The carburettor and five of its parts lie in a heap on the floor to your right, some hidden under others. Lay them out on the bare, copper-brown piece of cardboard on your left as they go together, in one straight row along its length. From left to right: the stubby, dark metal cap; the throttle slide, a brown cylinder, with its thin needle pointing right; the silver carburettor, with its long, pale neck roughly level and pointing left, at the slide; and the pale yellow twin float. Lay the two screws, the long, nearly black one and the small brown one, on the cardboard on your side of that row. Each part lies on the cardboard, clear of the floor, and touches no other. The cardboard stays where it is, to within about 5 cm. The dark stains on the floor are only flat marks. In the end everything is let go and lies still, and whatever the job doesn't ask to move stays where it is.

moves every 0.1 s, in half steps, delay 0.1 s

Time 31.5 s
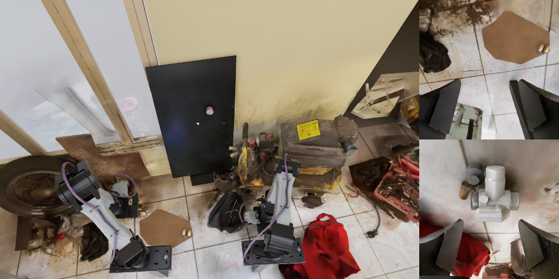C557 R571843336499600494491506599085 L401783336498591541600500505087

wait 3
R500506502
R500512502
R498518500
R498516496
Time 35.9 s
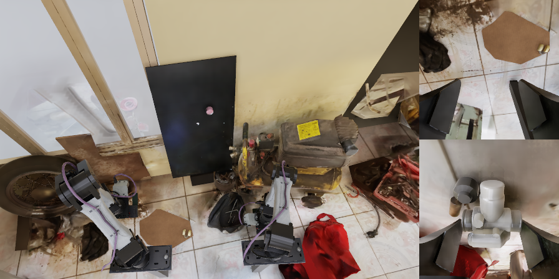C557 R571855337500600495491505599085 L401783336498591541600500505087

R498506498
R500498502500502502460
R500498502500502502460
R504490520504500500460
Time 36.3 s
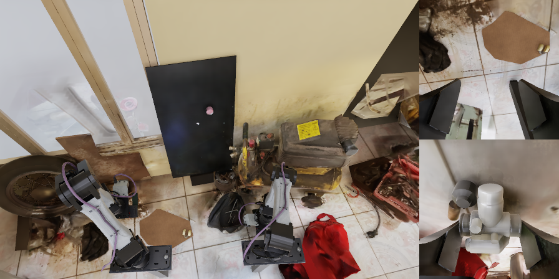C557 R571856337500600495491505599081 L401783336498591541600500505087

R510482541508500499460
R510474541506500499460
R509466539506500499490
R509448539506500499490
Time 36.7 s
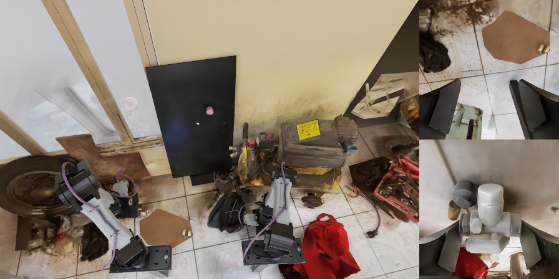C557 R571855337500600494491506599081 L401783336498591541600500505087

R509432539508500499490
R510410543510502499490
R511396551512502497490
R510422543512500497490
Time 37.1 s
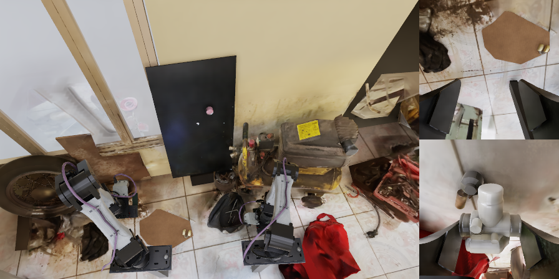C557 R571846336499600492491508599081 L401783336498591541600500505087

R509454537510500499490
R506482525508502499490
R503490512506500499490
R501492508
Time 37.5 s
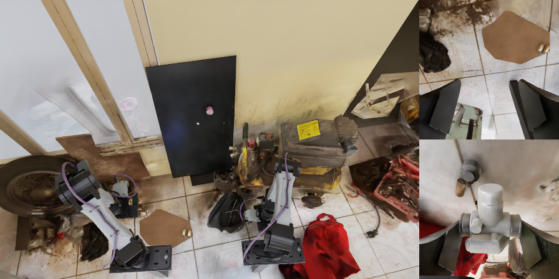C557 R572842338499600493491506599081 L401783336498591541600500505087

R500494502504500500490
R498496496
R498498496502500500490
R498498496
R498496498
R500494502
R500494504
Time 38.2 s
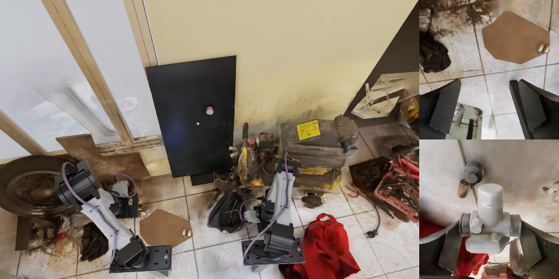C557 R571842337499600492491507599081 L401783336498591541600500505087

R499494506
R501496510
R503496514
R503496514
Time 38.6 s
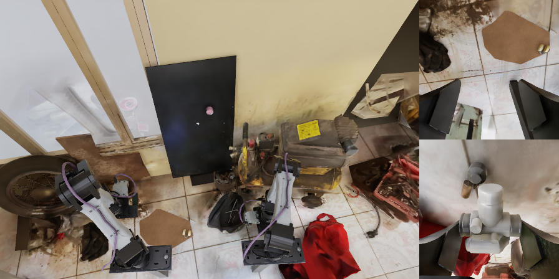C557 R571842336499600493491507599081 L401783336498591541600500505087

R503496510
R501496508
R501496506
R501496506
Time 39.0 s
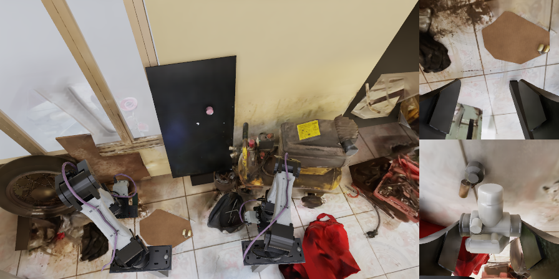C557 R571842336499600493491506599081 L401783336498591541600500505087

R503498506
R508490525506502499490
R510482545510500497490
R476450542510504503490
R441420535509506507490
R416426520505508511490
R402454513505508512490
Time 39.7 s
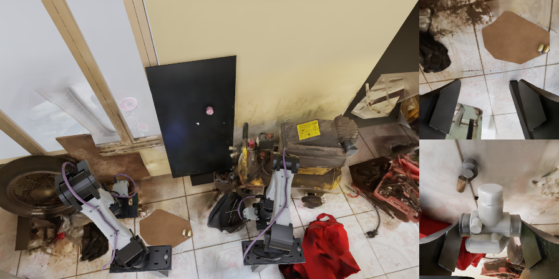C557 R565832340499600496490504599081 L401783336498591541600500505087

R405478507505512514490
R432488500501514510490
R430490500501516510490
R423494509503516510490
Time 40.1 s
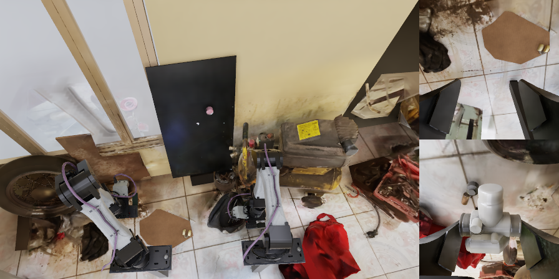C557 R553830339494600496492504600081 L401783336498591541600500505087

R409494510503514512490
R421494511503512512490
R421494509503514512490
R419496511503514512490
